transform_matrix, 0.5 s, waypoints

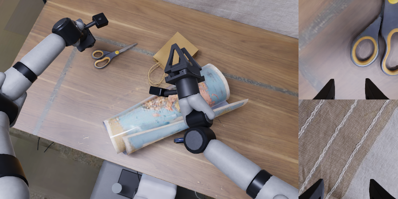R 500 -56 353, 89 45 3, -30 55 78, 41. L 569 287 101, 25 -7 -97, -65 -75 -11, 27. Camera 169 -71 966, 28 8 -96, 29 -96 0
right matrix: -0.334 -0.302 0.893 0.500 0.701 0.554 0.449 -0.056 -0.630 0.776 0.027 0.353; gripper: 0.041
left matrix: 0.719 -0.650 0.248 0.569 -0.655 -0.752 -0.071 0.287 0.232 -0.112 -0.966 0.101; gripper: 0.027

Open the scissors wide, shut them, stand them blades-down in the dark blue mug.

right matrix: -0.334 -0.302 0.893 0.500 0.701 0.554 0.450 -0.056 -0.631 0.776 0.027 0.353; gripper: 0.040
left matrix: 0.715 -0.657 0.237 0.573 -0.663 -0.746 -0.066 0.285 0.220 -0.110 -0.969 0.071; gripper: 0.028
